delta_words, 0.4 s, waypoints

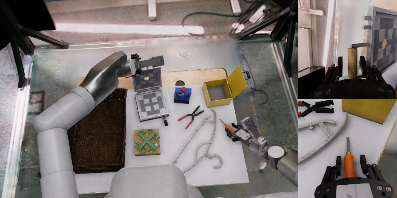R 364 1212 387, -47 56 68, 82 -1 58, 36. L -64 1041 644, 20 79 58, 18 55 -81, 31. Camera 1238, -2 91 41, 100 2 0

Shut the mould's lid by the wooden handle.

R right 1 down 11 near 6 tipaway 9 tipleft 7 open 1 L right 0 tipnear 1 close 1
